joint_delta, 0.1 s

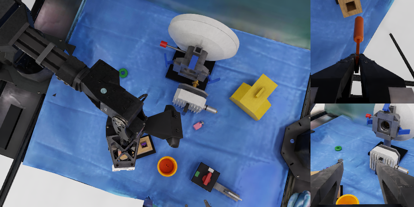R joints 58 32 -15 -74 114 111, -252 -113 270, 85 51 -8, 51 -86 0, 37. L joints -17 8 -8 -16 91 -39, -172 101 243, -25 12 -96, -90 -39 19, 3. Camera -185 8 911, 19 6 -98, 31 -95 0

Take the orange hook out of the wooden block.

R500500500500500500499 L597437560387461761497
